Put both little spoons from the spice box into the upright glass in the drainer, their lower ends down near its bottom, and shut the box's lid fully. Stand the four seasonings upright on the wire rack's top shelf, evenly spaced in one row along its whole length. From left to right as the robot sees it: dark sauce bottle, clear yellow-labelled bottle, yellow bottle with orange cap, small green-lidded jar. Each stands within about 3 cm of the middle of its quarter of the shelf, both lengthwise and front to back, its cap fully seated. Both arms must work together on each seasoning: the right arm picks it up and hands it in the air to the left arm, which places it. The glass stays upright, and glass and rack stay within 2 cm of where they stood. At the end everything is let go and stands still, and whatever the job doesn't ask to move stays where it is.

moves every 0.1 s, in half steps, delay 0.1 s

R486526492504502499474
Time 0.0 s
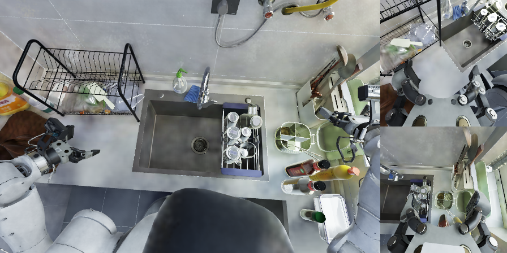C571 R622639313504557582600498497121e619656202 L410667296551558563579498438121e394670190

R473550487510504500475
R464572480508506499484
R477552484e506506444
R479552488504502499500e506502444
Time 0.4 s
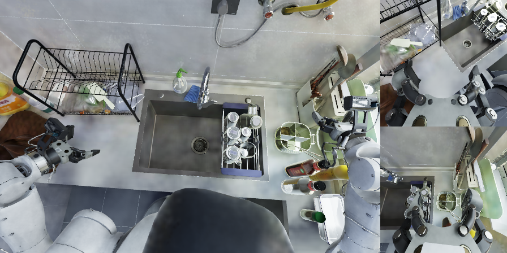C571 R617647311506552585600499493097e619662195 L410667296551558563579498438121e394670190

R487560486510506498500
R476582482508508499500
R483558487
R481554485504502499500
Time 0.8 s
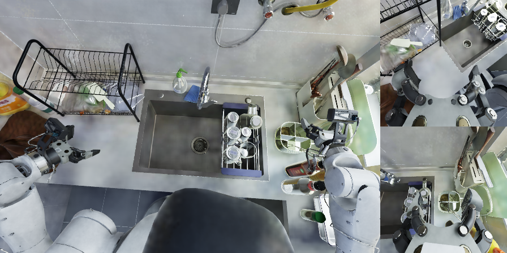C571 R614658309511546588599498489097e618665184 L410667296551558563579498438121e394670190

R481556485510506500500
R472580479508506500500
R479556486
R478552480504502501500
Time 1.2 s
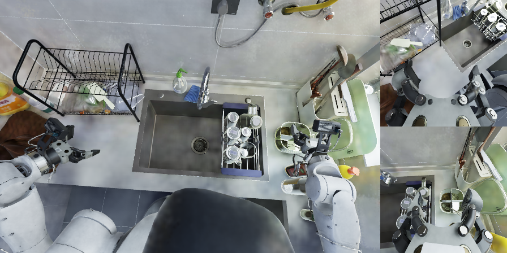C571 R610668306514541590599498485097e614670176 L410667296551558563579498438121e394670190

R477552476510506500500
R465574468508504500500
R476552478
R475550474502502502500
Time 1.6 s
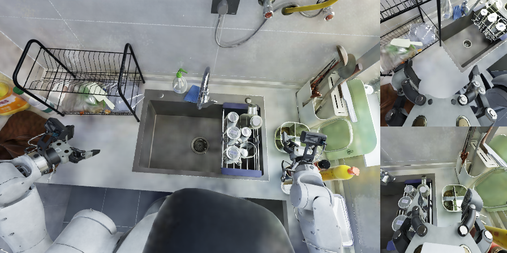C571 R606678302517534592598498482097e609674168 L410667296551558563579498438121e394670190

R473548466508504500500
R464566458506504501500
R474550470
R474544468502502502500
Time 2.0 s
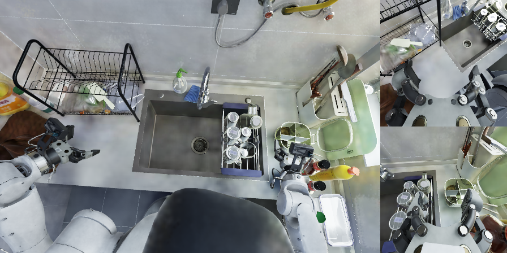C571 R601687296520529594598498480097e603676160 L410667296551558563579498438121e394670190

R472540459506504501500
R464558448504504501500
R475540464
R476538462500502502500
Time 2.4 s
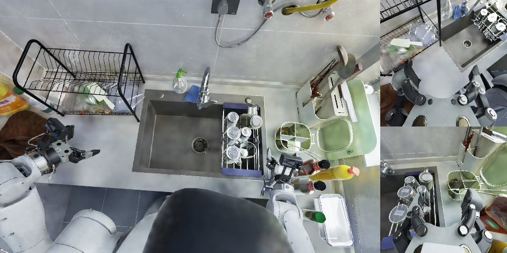C571 R596694289522525594597498478097e598676152 L410667296551558563579498438121e394670190

R477534451506502501500
R468548441504502501500
R478538459
R484536456500504502500
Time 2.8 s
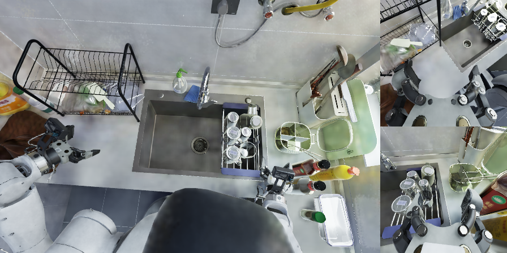C571 R591700280523521595597499476097e592674144 L410667296551558563579498438121e394670190

R486532446504504499500
R481546432502504500500
R487532454
R493530450498504502500
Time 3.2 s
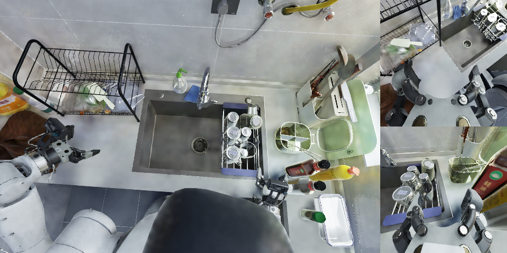C571 R589706271526517595597499474097e588671136 L410667296551558563579498438121e394670190

R499524439502504502500
R500534427500504500500
R503526451
R513522453500506500500
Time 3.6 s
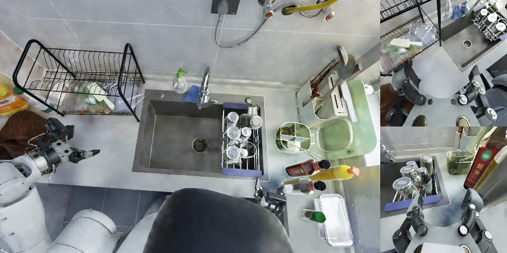C571 R588710260528516595596499472097e584665130 L410667296551558563579498438121e394670190

R528514444502506500500e478468472
R531524437498506500500
R547516446500508500500
R555510457500508500500
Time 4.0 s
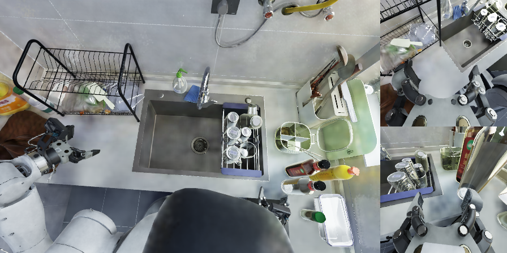C571 R593713250531514594595500468097e581660125 L410667296551558563579498438121e394670190

R553506466498506500500
R536504477
R530502488500502498500
R530500496
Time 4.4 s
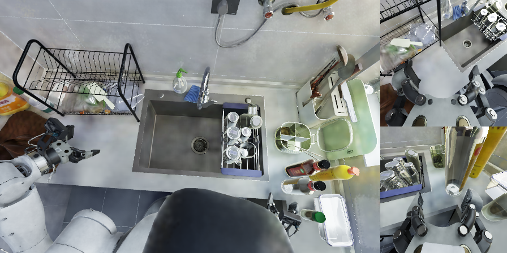C571 R602714244535515593594501465097e580656123 L410667296551558563579498438121e394670190

R528500499
R524498499500502500500
R518500501
R516500501
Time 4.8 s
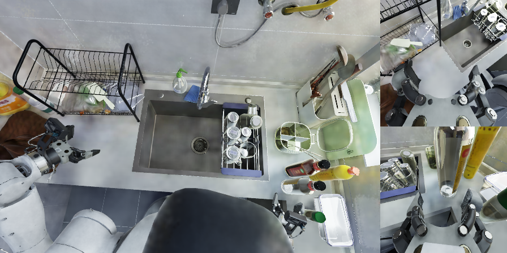C571 R607714244536514592593500464097e581655123 L410667296551558563579498438121e394670190

R516500501
R516500501
R514500499
R508500500
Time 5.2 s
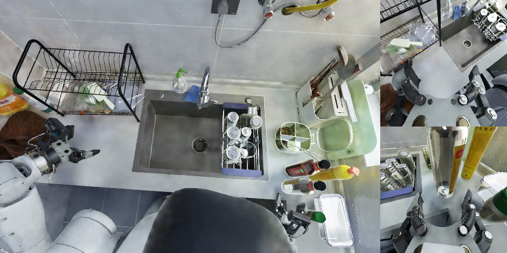C571 R610714244536514592593500464097e582655123 L410667296551558563579498438121e394670190

hold
hold
hold
R511500526
R523500555
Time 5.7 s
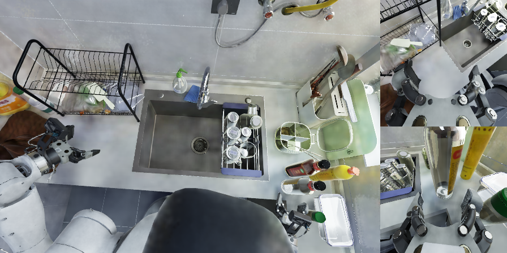C571 R611714245536515592593500464097e583656124 L410667296551558563579498438121e394670190

R528494572
R525494567
R516496544
R509498525
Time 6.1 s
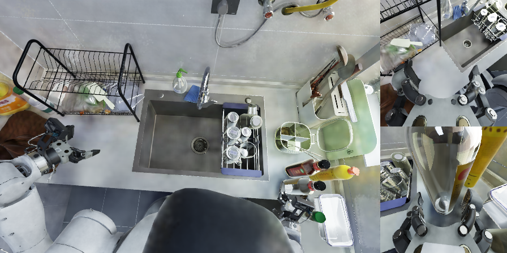C571 R616714256536515592593500464097e587663130 L410667296551558563579498438121e394670190

R505500515
R503500507502502500460
R500500502502502500460
R500502500500500500460
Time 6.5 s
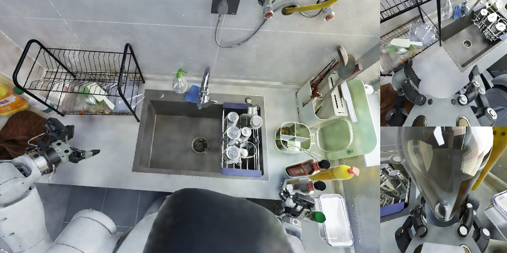C571 R617713259536514592593500463077e588665132 L410667296551558563579498438121e394670190

R500500500500500500460
R500500500500500500460
R500500500500500500460
R500488500
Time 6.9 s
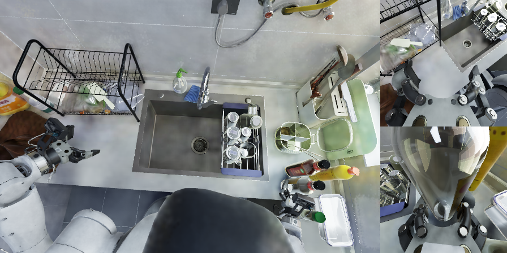C571 R617713259536514592593500463068e588665132 L410667296551558563579498438121e394670190

R500476500
R500450500
R500430502
R498450502
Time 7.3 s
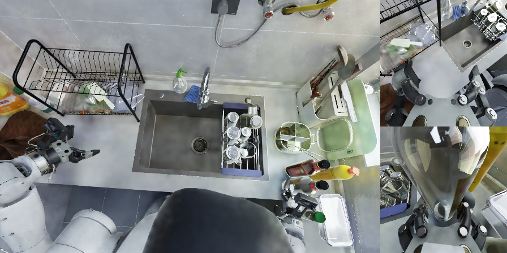C571 R617708259537515592593501463068e588663131 L410667296551558563579498438121e394670190

R498478502
R500496500
R500494502
R500494502
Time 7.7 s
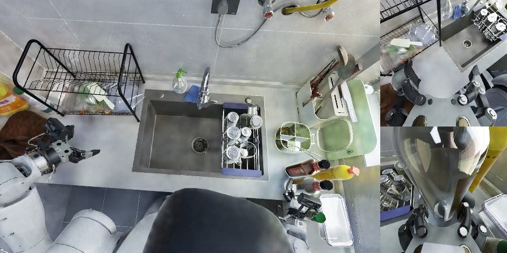C571 R617705259536515592593501463068e589660129 L410667296551558563579498438121e394670190

R500496502
hold
hold
hold
R489498504500496500490 L509498502502502500477
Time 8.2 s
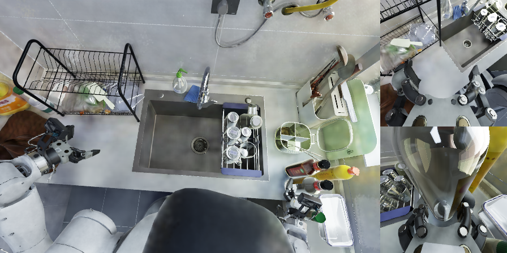C571 R617704259536514592593500463068e589660129 L410667296551558563579498438121e394670190

R477496506500492500490 L517496503502506498477
R467496508500488500490 L525496503502508498485e481470487
R467498508500488500490 L525494505504508499500e476460480
R467498508500490500490 L522502500500508500500
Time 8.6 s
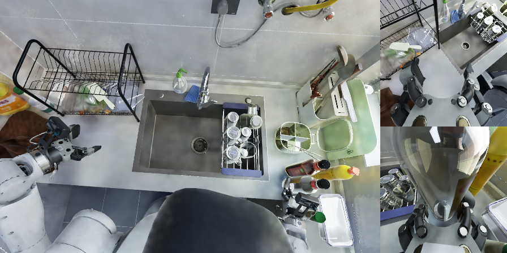C571 R613703260532514594595500468068e590659130 L413666297554556563577497436099e392668189

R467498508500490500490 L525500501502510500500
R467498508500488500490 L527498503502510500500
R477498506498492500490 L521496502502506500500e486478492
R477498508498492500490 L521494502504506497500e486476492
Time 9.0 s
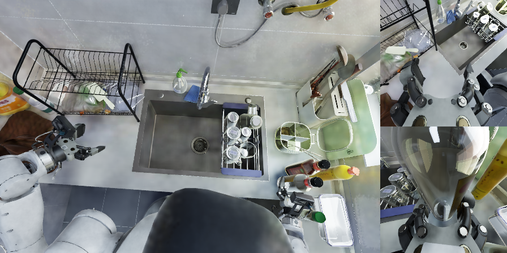C571 R607702262525513596597500475069e591659130 L417666297558555560573498432099e390665189

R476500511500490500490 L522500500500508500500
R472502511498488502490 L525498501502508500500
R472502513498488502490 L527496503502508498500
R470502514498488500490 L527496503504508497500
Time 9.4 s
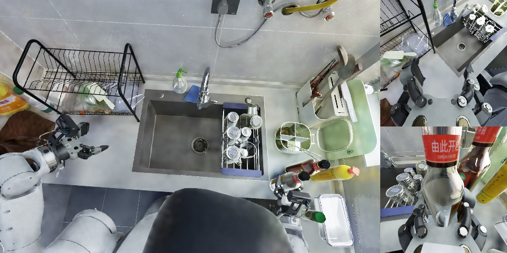C571 R603701264519513597598500481069e593658131 L421665298561554558570497429099e388662189

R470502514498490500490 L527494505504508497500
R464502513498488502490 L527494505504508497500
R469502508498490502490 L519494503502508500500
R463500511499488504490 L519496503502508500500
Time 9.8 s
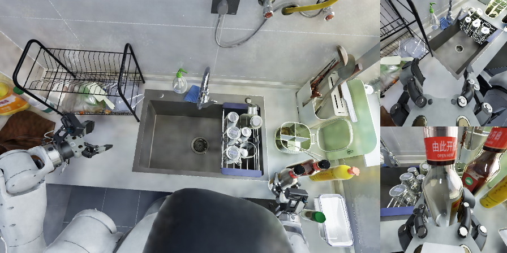C571 R600700267515513598599498485069e596658133 L425665299565552556567497426099e387663191

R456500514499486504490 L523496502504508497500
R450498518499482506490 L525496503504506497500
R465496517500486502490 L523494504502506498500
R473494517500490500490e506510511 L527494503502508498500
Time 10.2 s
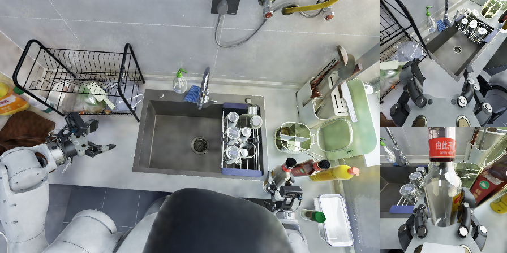C571 R593700269506514599600500494070e598659135 L429664299568550554563498423099e386663193

R472496515500490500490 L527494503504508497500
R472494515500490500490 L527494503504508497500
R480496512500492500490 L521494502502508500500
R478494512500490500490 L523494502502508500500
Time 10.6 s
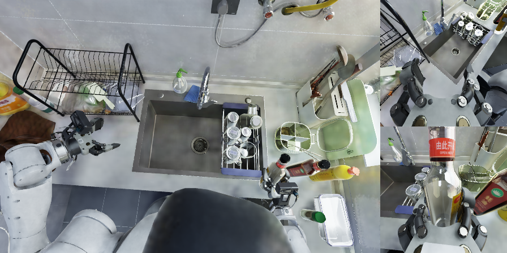C571 R588699272499514599600500501069e599660137 L433663300571548551560498420099e385664195

R474494515500490500490 L525494501504506497500
R472494515500490500490 L525494501504506497500
R472492515500490500490 L527494501504508497500
R472492515500490500490 L527494501502508498500
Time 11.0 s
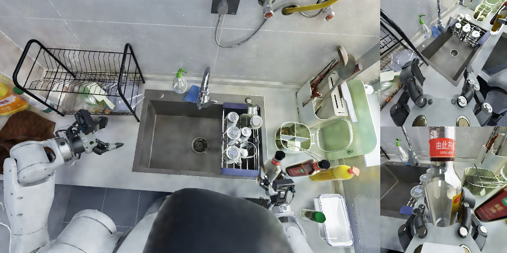C571 R584698275493514599600500507069e602661140 L437662301574546549556498418099e385664197

R472492515500490500490 L527494501502508498500
R472492515500488500490 L527494501504508497500
R476494513500490502490 L523496502504506497500
R478494512500492500490 L522496500502506498500
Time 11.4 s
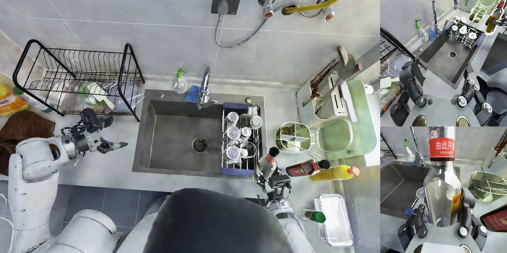C571 R578696278486514598599500514069e604662143 L442662301577544546553498415099e384664200

R476496513500492500490 L524494499502508498500
R474492515500490500490 L527492501502508498500
R472492515500490500490 L527494501502508498500
R474492515500490500490 L525494501502506498500
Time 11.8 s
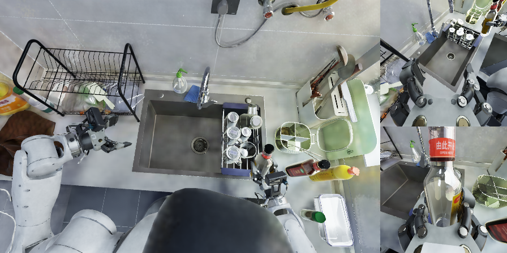C571 R574695281480514597598500520069e605663146 L446661301579543543548498413099e383664202

R472492513500490500490 L523494502504506497500
R474492515500492500490 L525494501504506497500
R480494512500492500490 L520496500502506500500
R478490512500492500490 L522496498502506500500
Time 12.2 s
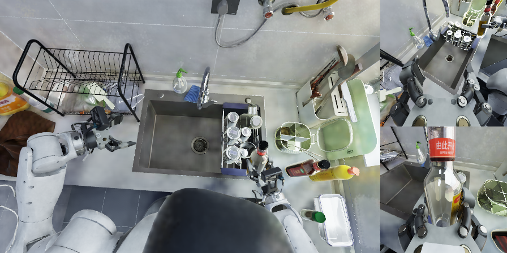C571 R569693284474514596597500526069e606665149 L450660302582541541545499411099e383665205

R478492512500492500490 L524494499502506498500
R474490513500490500490 L526492499502506498500
R474490513500492500490 L526492499502506498500
R474490513500492500490 L526494499502506498500
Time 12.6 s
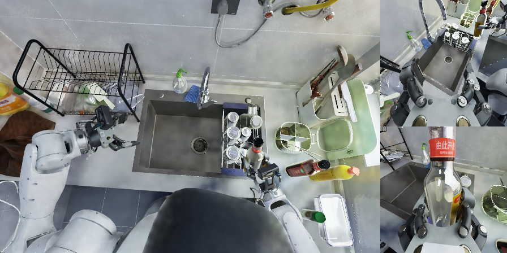C571 R564691286469514594595500531069e607667153 L454659302584540538542499409099e382665208

R472488513500490502490 L526494499502508498500
R474486513500492502490 L526494499504508497500
R479490510500494500490 L520496500
R478490510500494500490 L520496498502504498500
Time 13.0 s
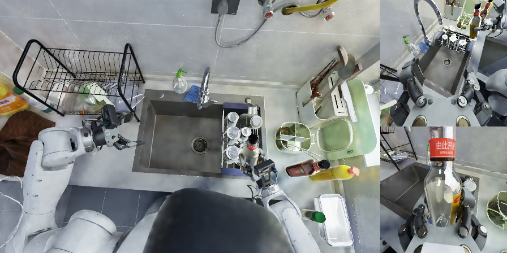C571 R559689288464514592593500537069e608669156 L459658302586538535538499408099e381665211

R474488511500492502490 L522494498502506498500
R472486511500492502490 L524494498502506498500
R474486513500492500490 L524494499502506498500
R474486513500492500490 L526494499502506498500
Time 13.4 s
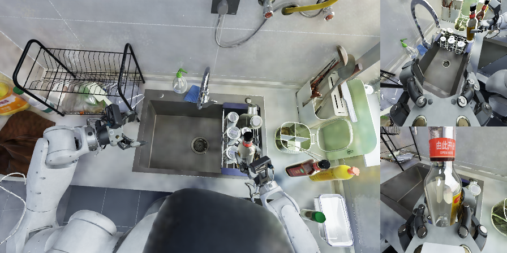C571 R555687290459515590591500541069e607671159 L463658302588536532535499406099e381665213

R474486513502492502490 L524494499502506498500
R472486511500492502490 L524494499502506498500
R478492510500494500490 L518496501
R478488510500492502490 L518496501500504498500
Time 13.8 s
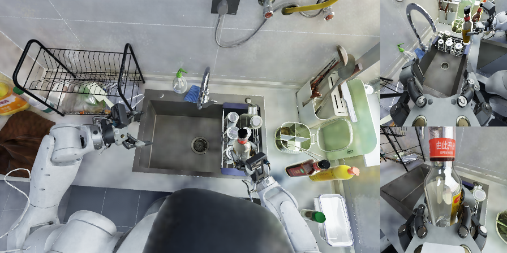C571 R550685293454514588589500546069e607674163 L468657302589535529531500405099e381665217

R476488511500492502490 L520496500502504498500
R476486511500492500490 L523496502502506498500
R474486511500492500490 L523496502500506498500
R474486511500492502490 L521496502500504498500
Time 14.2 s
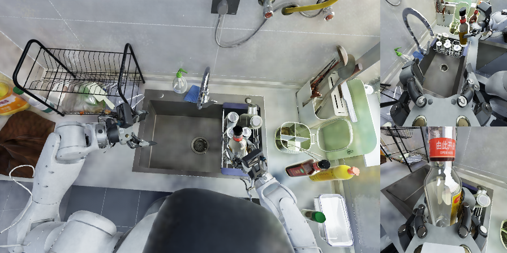C571 R545682295450514585586500551069e606676167 L472656301591533526527500404099e381665220

R472486511500492502490 L521496502501504496500
R472486511500492500490 L521496502
R478488510500494502490 L515498503500504498500
R478488510500494502490 L517496503
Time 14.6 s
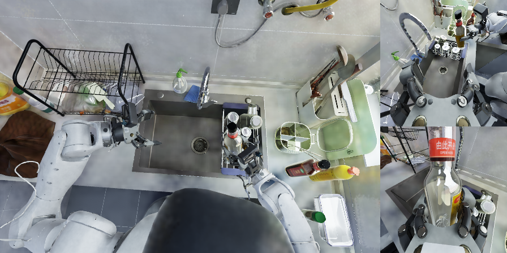C571 R540680297445514582583500555069e605679172 L476655301592531523525500403099e381665223

R475490509500492500490 L519496503502504498500
R471486509500492500490 L521496502502506498500
R474486511500492502490 L521496502500506498500
R472484511500492502490 L521496502500504498500
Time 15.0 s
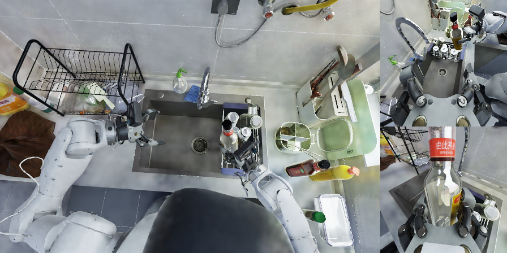C571 R536678298441514580581500559069e604681177 L480654301593530520521500402099e381664227

R474486511500492500490 L521496502501504496500
R471484509500492502490 L521498504
R477488508500494502490 L517498503500504498500
R475490509500494500490 L517496503e497490519
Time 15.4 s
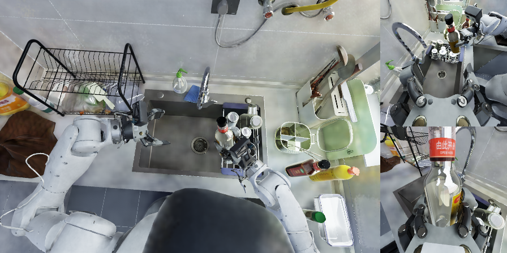C571 R531675300438514577578500563069e603682182 L485653301594528517518500402099e381664230

R471490509500492500490 L519496505500504498500
R469486508500490502490 L521498502502504498500
R471486508500490502490 L519498505502504498500
R471488509500492500490 L521496502500506498500
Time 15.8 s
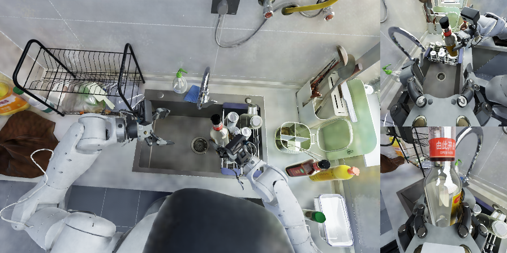C571 R526673302433514573574500567069e601684187 L489653301595527514515501401099e382663234

R469488510500492500490 L521496504500504498500
R469486508500492502490 L521496504499504496500
R475488507500492502490 L515498505
R474490505500492500490 L517498505502504498500
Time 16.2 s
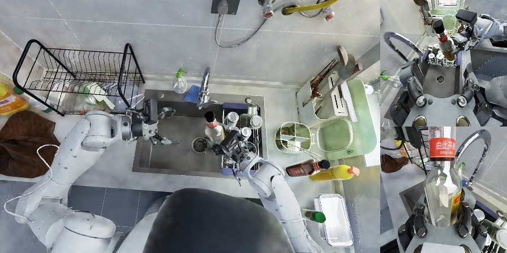C571 R521671304430514570571500571069e599685192 L493652301596525511511500401099e383664238

R470492504500492500490 L519496503502504498500
R466492502500490502490 L521494502499504496500
R466492504500490502490 L521496504499504496500
R469492506500490500490 L522496506500504498500
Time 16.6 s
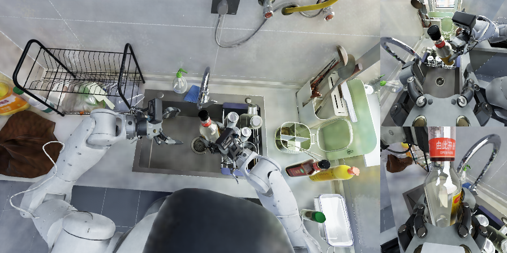C571 R516669304426514566567500575069e598685197 L497651300597523508508501400099e385665242

R466492504500490500490 L521496504502504498500
R466492504500490500490 L521496504502504498500
R472492503498492500490 L517498505500504498500
R474494501 L513498504
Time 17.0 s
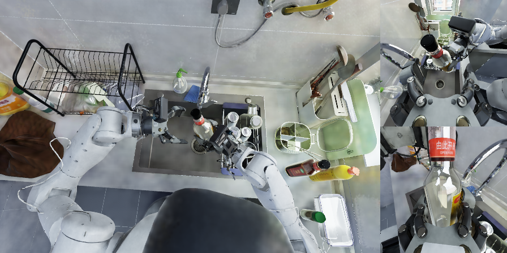C571 R510668305422514561562500579069e595686201 L501650301598521505505501400099e388666245

R473498499 L511502504
R473500497 L511502504
R475498497 L509502504
R477498498 L507502505
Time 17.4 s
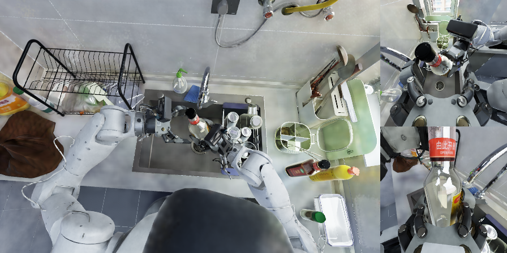C571 R506668305422515561561500579069e593687204 L504650301598521504504501400099e390667247

R479498498 L507502505
R483498497 L505502503
R485500497 L505502503
R483500497 L506502501
